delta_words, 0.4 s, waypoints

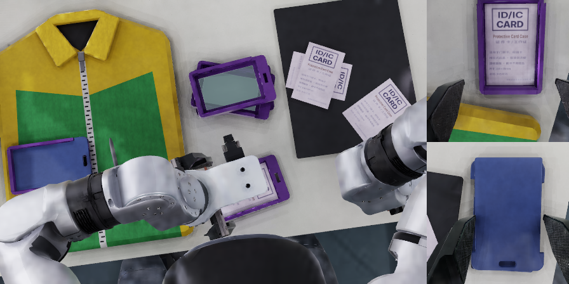R 266 965 100, 45 88 14, 29 0 -96, 59. L 10 944 75, 32 94 11, 33 0 -94, 79. Camera 987, 0 99 15, 100 0 0

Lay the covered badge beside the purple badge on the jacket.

R up 5 near 1 tipaway 0 close 12 L left 3 down 4 near 2 tipaway 0 open 1
